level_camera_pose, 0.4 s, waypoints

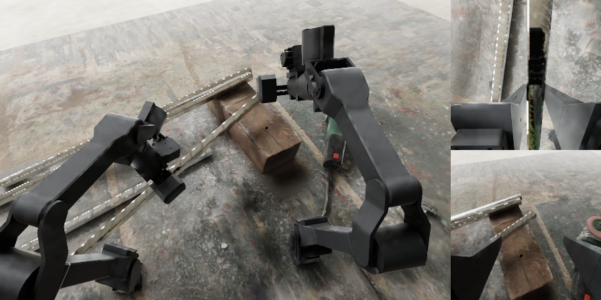R 162 428 498, -10 64 76, 99 -1 14, 86. L -170 590 303, 8 99 8, 71 0 -70, 18. Camera 709, 0 82 57, 100 -1 0
R541607375490564576599499514086 L457648326508599508571500430018

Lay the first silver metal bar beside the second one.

L425649308509599506559500419000
